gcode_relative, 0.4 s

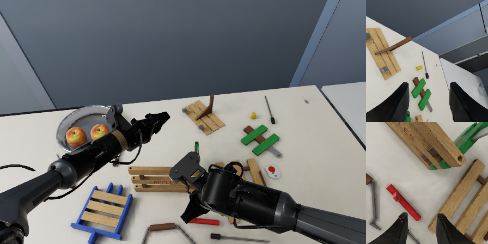R 246 -72 166, 36 4 -93, 58 -79 19, 27. L 454 25 227, 67 -71 -22, -23 -48 85, 42. Camera 0 7 746, 65 -7 -76, -10 -99 0

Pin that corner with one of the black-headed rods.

T1 G91 G1 X-26.5 Y-2.9 Z-28.8 A-3.8 B8.0 C13.2 S26.9
